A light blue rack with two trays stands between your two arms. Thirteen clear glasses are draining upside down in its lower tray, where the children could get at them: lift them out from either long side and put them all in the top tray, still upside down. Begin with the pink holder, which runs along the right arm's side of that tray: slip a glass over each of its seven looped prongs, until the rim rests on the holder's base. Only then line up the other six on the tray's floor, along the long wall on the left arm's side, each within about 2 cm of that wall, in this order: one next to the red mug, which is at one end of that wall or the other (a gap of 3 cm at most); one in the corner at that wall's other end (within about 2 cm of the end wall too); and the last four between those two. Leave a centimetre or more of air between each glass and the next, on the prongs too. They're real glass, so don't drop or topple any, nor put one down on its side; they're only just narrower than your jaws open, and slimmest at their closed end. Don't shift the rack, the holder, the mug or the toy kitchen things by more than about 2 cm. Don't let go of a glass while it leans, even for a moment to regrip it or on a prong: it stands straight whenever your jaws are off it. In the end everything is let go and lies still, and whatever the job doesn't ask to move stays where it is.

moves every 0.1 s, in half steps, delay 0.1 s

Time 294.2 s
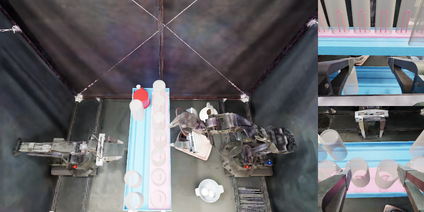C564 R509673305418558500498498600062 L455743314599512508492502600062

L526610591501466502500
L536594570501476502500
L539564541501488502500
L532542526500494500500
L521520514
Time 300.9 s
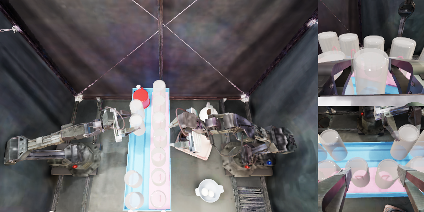C564 R509673305418558500498498600062 L477706335595513527473502596054

hold
hold
hold
L506508498
L509514496
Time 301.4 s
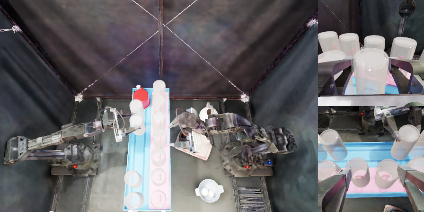C564 R509673305418558500498498600062 L477706336595513527473501596054

L508514497
L505510496
L502506493
L502504493
L501504492
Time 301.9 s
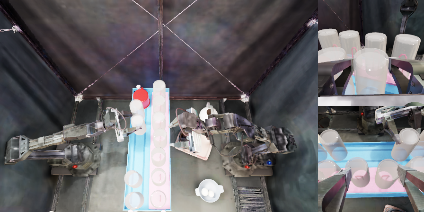C564 R509673305418558500498498600062 L478709337595514528472501596054

L502506493
L502506493
L501504492
L501504492
L501502492
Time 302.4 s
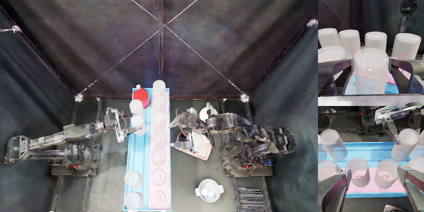C564 R509673305418558500498498600062 L478709337595513528472501596054

L501504492
L501502492
L501502492
L501502494
L499502496
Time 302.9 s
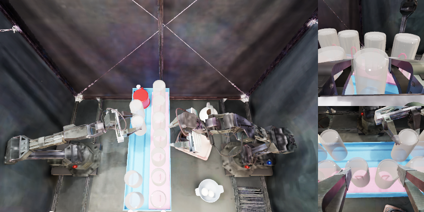C564 R509673305418558500498498600062 L478709336595513527472501596054

L500504497
hold
hold
hold
hold
